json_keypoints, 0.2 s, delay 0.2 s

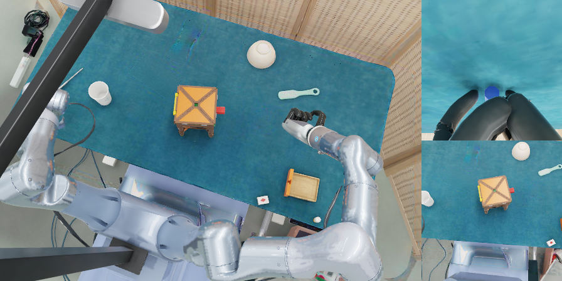R 447 -347 350, 82 -42 -38, -16 48 -86, 0, tips -15 94 102, -39 100 139, -39 76 93, -50 75 74, -64 75 60. L 339 582 9, 57 -22 -79, 35 94 0, 31, tips 11 94 122, 34 116 149, 30 72 85, 43 78 70, 57 75 56. Camera 7 -193 1224, 28 10 -95, 34 -94 0
{"right": {"points": [348.2, -296.5, 395.6, 448.6, -351.5, 358.3, 445.5, -342.0, 341.1], "thumb": [-14.9, 93.7, 102.3], "index": [-39.2, 100.3, 139.4], "middle": [-39.1, 75.8, 92.6], "ring": [-50.4, 75.3, 73.7], "little": [-64.1, 74.9, 59.6]}, "left": {"points": [271.2, 607.7, 103.7, 348.3, 605.3, 8.4, 330.4, 557.9, 8.6], "thumb": [11.4, 93.5, 121.8], "index": [34.0, 116.1, 148.8], "middle": [29.7, 71.6, 85.2], "ring": [42.6, 78.5, 69.8], "little": [56.5, 74.9, 56.3]}}

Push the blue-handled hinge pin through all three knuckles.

{"right": {"points": [348.3, -296.6, 395.6, 448.7, -351.7, 358.4, 445.5, -342.1, 341.1]}, "left": {"points": [271.5, 607.6, 102.9, 349.0, 605.7, 7.7, 330.7, 557.1, 7.9], "thumb": [11.1, 94.0, 121.0], "index": [34.0, 116.0, 148.8], "ring": [42.5, 78.5, 69.7]}}
